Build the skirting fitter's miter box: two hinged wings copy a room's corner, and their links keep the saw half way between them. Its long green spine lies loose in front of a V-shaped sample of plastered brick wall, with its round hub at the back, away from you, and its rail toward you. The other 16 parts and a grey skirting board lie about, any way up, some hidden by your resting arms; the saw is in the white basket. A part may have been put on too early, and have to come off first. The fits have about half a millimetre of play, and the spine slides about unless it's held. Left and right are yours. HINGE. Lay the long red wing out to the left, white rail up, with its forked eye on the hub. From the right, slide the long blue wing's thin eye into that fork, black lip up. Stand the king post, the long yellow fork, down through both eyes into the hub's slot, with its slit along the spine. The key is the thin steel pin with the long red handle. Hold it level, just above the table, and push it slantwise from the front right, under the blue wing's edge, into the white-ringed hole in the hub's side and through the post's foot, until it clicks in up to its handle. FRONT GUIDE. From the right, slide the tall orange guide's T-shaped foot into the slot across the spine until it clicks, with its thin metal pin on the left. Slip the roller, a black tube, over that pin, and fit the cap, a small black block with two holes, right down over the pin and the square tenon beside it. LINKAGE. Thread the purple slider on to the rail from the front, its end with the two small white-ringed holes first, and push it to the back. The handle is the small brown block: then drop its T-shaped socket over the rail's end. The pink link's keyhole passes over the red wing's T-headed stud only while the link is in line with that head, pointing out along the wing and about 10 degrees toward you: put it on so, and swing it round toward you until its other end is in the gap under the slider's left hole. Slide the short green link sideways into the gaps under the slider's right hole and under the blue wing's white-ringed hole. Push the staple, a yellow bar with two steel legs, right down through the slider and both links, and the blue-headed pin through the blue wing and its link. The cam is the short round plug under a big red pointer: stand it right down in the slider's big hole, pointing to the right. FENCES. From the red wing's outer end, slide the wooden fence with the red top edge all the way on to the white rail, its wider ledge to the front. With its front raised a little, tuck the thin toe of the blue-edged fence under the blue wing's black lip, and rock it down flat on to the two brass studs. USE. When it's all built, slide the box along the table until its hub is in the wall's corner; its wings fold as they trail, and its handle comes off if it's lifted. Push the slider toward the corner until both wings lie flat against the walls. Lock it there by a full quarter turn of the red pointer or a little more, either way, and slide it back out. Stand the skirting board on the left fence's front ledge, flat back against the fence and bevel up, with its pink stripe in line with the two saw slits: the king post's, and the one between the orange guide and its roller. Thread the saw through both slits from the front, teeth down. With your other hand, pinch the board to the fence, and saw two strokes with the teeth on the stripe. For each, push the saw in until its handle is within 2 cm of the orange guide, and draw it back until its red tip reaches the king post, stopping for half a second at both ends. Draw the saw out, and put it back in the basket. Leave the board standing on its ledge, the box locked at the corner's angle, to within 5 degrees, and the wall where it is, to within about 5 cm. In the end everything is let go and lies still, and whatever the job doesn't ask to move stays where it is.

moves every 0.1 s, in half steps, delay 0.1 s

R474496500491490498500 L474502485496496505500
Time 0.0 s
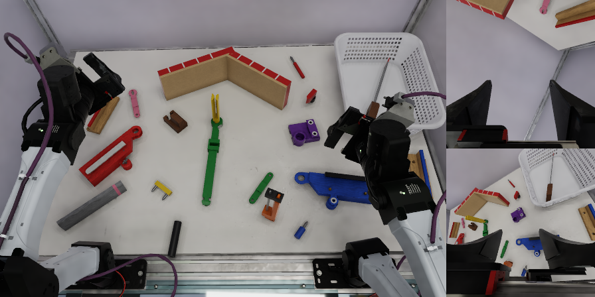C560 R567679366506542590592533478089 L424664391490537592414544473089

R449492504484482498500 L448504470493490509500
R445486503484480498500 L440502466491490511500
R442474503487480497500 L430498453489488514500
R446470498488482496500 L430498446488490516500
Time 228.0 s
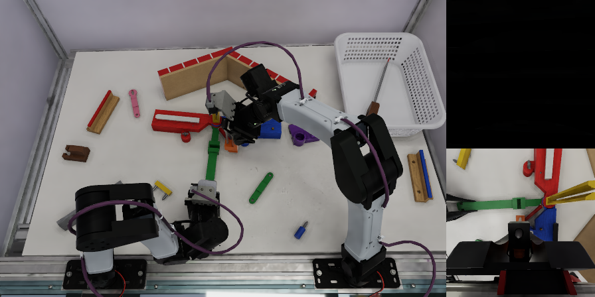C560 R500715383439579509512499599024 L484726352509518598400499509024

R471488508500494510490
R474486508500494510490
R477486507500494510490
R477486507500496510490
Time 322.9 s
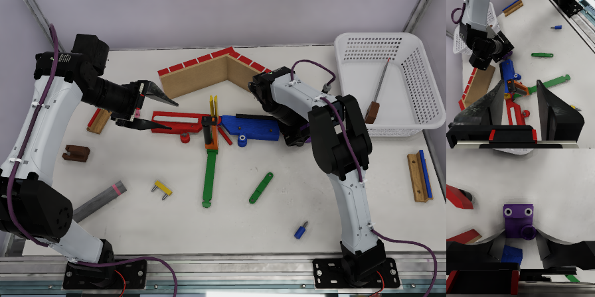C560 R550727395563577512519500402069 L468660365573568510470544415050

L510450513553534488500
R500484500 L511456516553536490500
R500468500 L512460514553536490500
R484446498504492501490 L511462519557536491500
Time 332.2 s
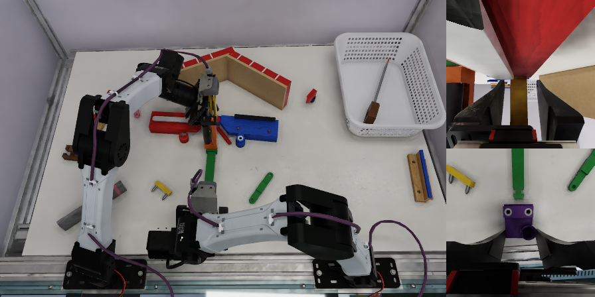C560 R482726323503577564600500495069 L490719406586550494507500600050

L500498500497498500460
L500498500497498500462
L499498502500498500479
L499498502500500500479
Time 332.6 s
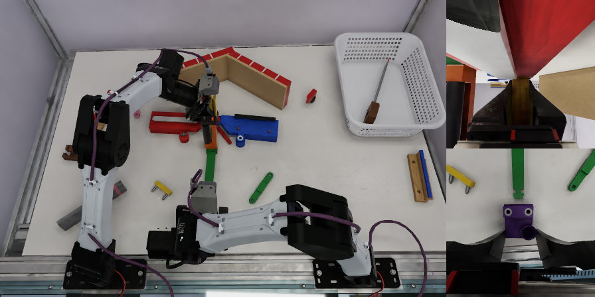C560 R482726323503577564600500495069 L490719405586550494506501600022

L499498502500500500479
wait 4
R499502504
R501504508
R501504508
R499504507
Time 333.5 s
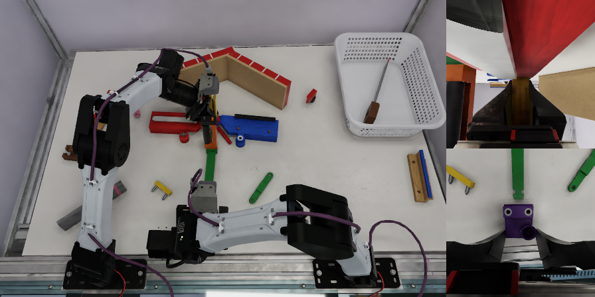C560 R482726324504577564600500495069 L490719405586550494505502600022

R499504504
R498506506
R499506507
R501506508
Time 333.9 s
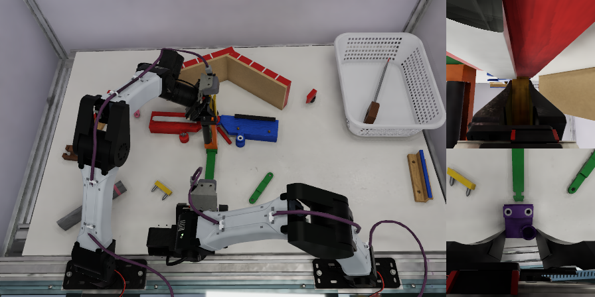C560 R482726325503577564600500495069 L490719405586550494505502600022

R502506507
R504506505
R505506504
R506506502
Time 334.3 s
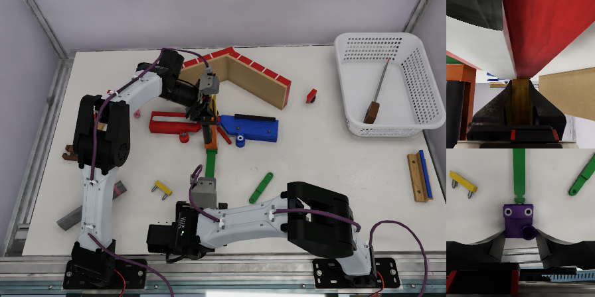C560 R482726326503577564600500495069 L490719405586550494505502600022

R504506501
R506506499
R506508499
R506508499
R506506499
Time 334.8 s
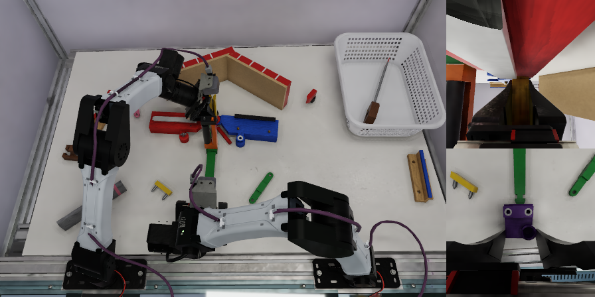C560 R482726326503577564600501495069 L490719405586550494505502600022

R506504499
hold
hold
hold
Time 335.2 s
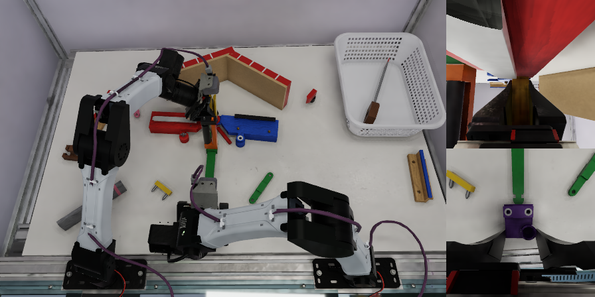C560 R483727326503577564600500495069 L490719405586550494505502600022

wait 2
R500500503
R502502504
R502502507
R502502507
R501500508
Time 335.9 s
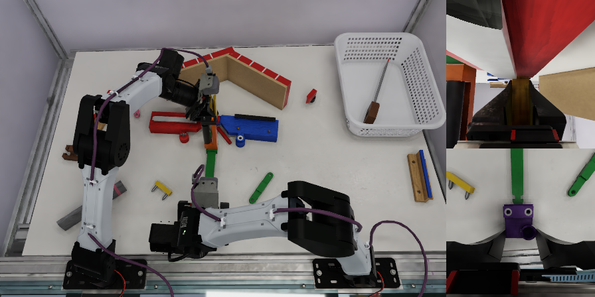C560 R483727326503577564600500495069 L490719405586550494505502600022

R501500508
R501500508
R501500508
R499500507
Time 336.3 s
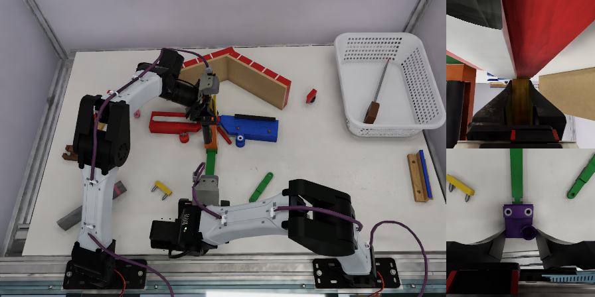C560 R483727328503577564600500494069 L490719405586550494505502600022

R499500507
R501500506
R501500506
R499500504
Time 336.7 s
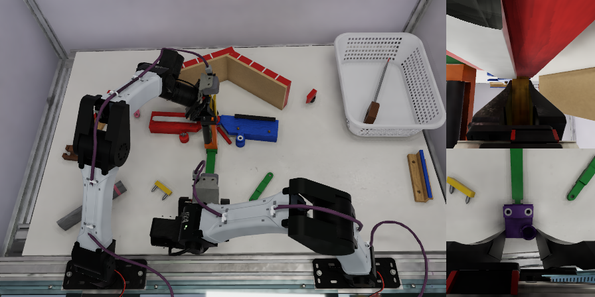C560 R483727329503577564600500494069 L490719405586550494505502600022

R500502503
hold
hold
hold
R500498513503500500490
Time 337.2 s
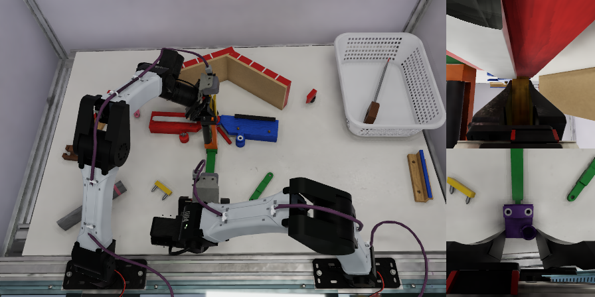C560 R483727329503577564600500495069 L490719405586550494505502600022

R502496524506500499490
R502496527
R502496524
R501496521
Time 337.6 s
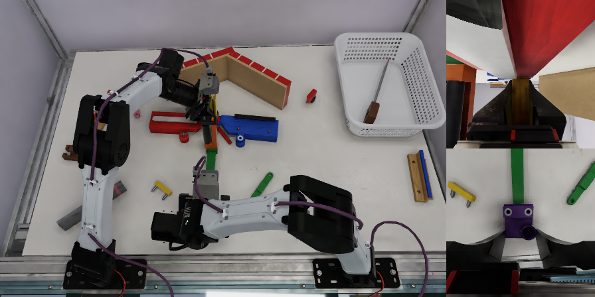C560 R483727331503577564600500494069 L490719405586550494505502600022

R503496520
R503496520
R503496522
R502496524
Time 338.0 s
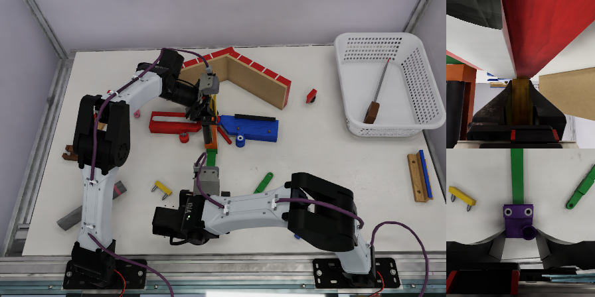C560 R483727333503577564600500495069 L490719405586550494505502600022

R502496524
R502496530
R503496532
R504496541
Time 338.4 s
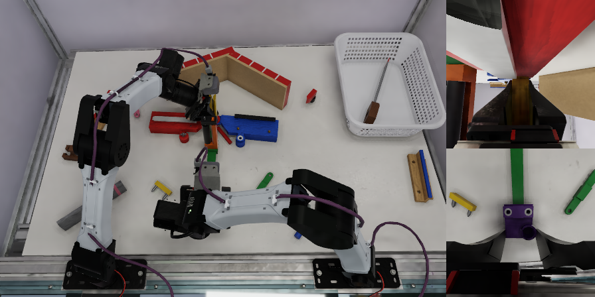C560 R484727337504577564600500495069 L490719405586550494506502600022

R503496548
R504496566
R505496582
R506496588
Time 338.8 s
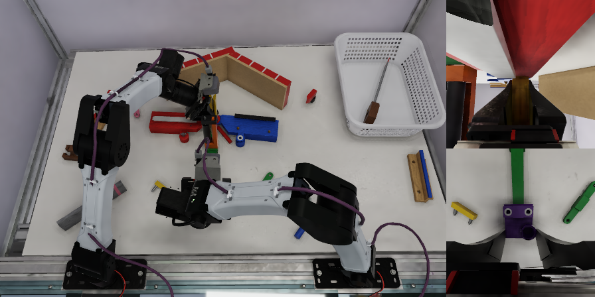C560 R484727343503577563600499496069 L490719406586550495506501600022

R504496586
R504496584507504501490 L501500493
R503496578508504499490 L501500493
R502496570508504499490 L501500493
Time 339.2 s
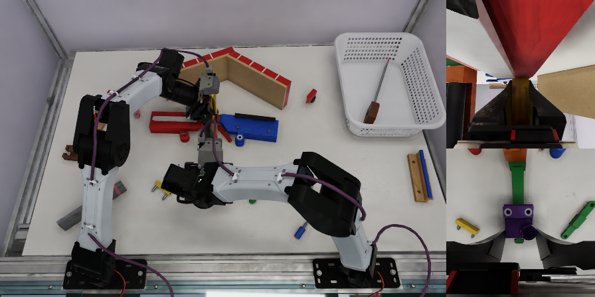C560 R485727353502579562600501497069 L490719406586550495506500600022

R500496566510506497490 L501500493
R498496562510506497490 L501500493
R498496559510506497490 L501500493
R498496554510506497490 L501500496
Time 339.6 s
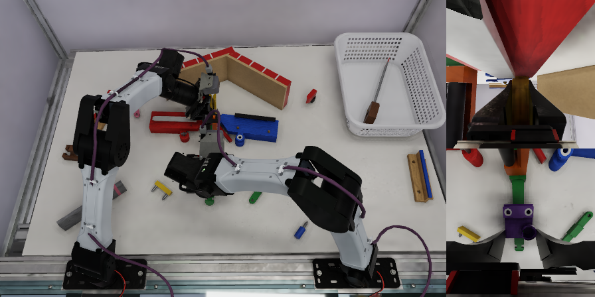C560 R486727358501579561600501497069 L490719406586550496505500600022

R497496553511508499490 L501500496
R498496552511508499490
R497496546511508499490
R497496540511508499490
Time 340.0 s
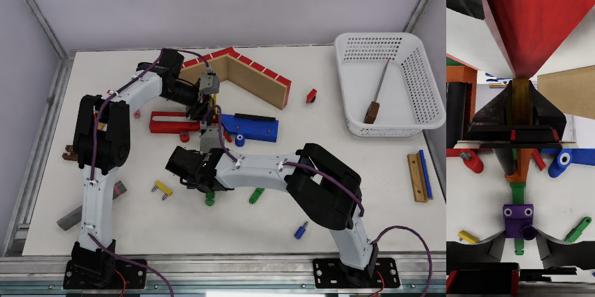C560 R486727361501579561600501497069 L490719406586550495505500600022

R496498535510506497490
R494498531510506497490
R495498529508506499490
R495500526508506499490
R495500526508506499490
R495500526508506499490
R495500526508506499490
R495500526507506498490
R496498525508506499490
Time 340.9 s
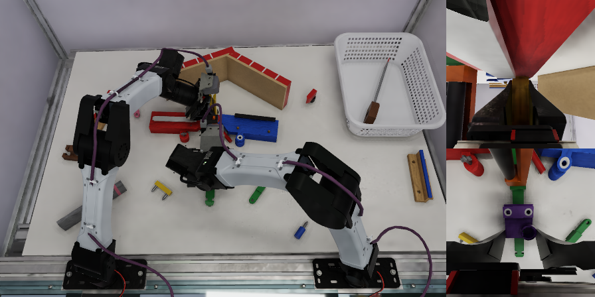C560 R486727362501579561600501497069 L490719406586550495505501600022

R497498520507504498490
R498498509507502498490
R499498507
R499498504
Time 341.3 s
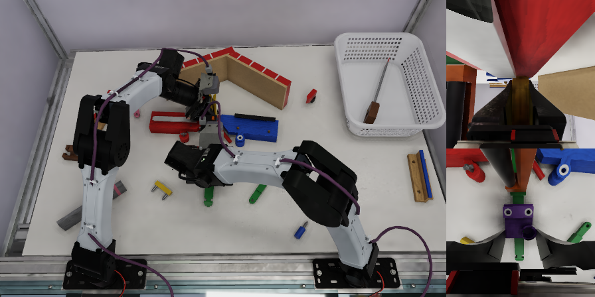C560 R485727364502578562600500496069 L490719406586550495505501600022

R499498504
R499498504
R499498504
R499498504
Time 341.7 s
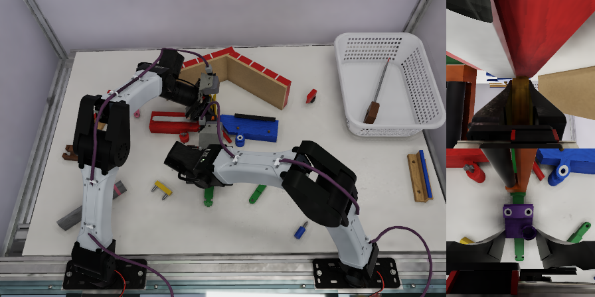C560 R485727364503578563600500496069 L490719406586550495505501600022

R499500504
hold
hold
hold
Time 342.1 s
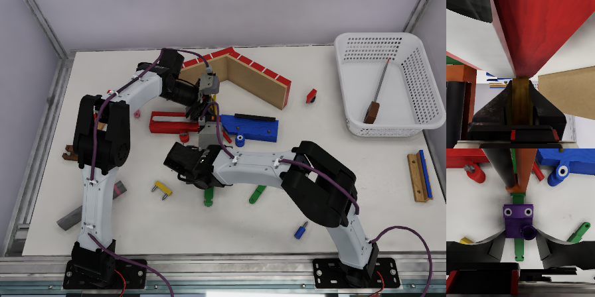C560 R485727364503577563600499496069 L490719406586550495505501600022

hold
R501498506
R504496508502498501490
R504496511
R503496515
R505496516
R505496514
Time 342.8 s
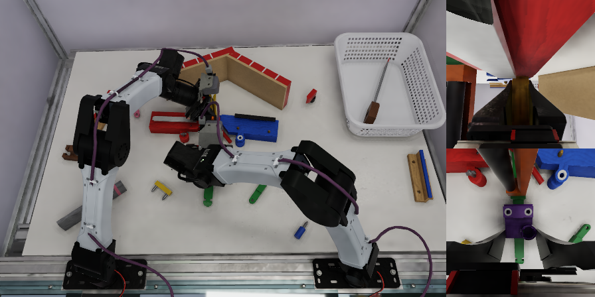C560 R485727366503576565600500495069 L490719406586550495505501600022

R505496514
R505496514
R503498510494496501490
R502498504494496501490
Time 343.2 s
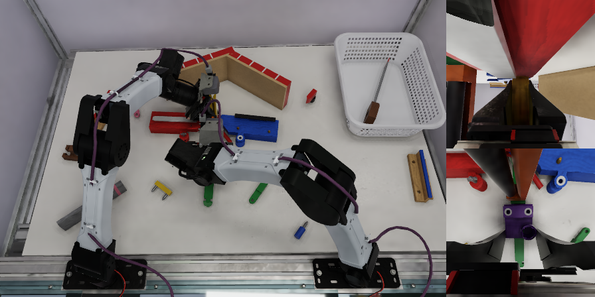C560 R485727368503575566600500495069 L490719406586550495506501600022

R501500498493494499490
R501500496492494501490
R501500496492494501490
R501500496492496501490
R501500496492496501490
R501500496492496501490
R501500496492496501490
R501500496492496501490
